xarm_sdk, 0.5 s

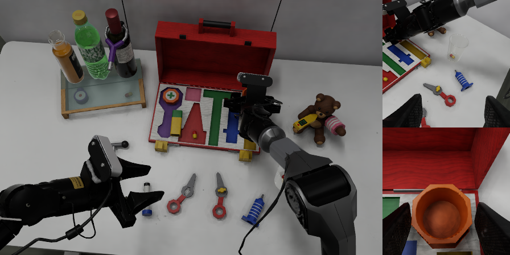R 538 -131 39, 71 -2 -70, -3 -100 0, 57. L 197 72 288, 37 -77 -52, -81 -54 22, 54. Camera 4 -22 954, 42 4 -91, 10 -99 0
right.set_servo_cartesian([537.5, -131.2, 38.6, -179.8, -45.5, -1.7])
right.set_gripper_position(485)
left.set_servo_cartesian([196.8, 71.7, 288.0, 156.8, -55.8, -37.0])
left.set_gripper_position(460)

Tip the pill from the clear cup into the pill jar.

right.set_servo_cartesian([536.9, -129.8, 62.3, -179.7, -45.4, -1.8])
right.set_gripper_position(495)
left.set_servo_cartesian([196.8, 71.6, 287.8, 156.8, -55.8, -37.0])
left.set_gripper_position(464)
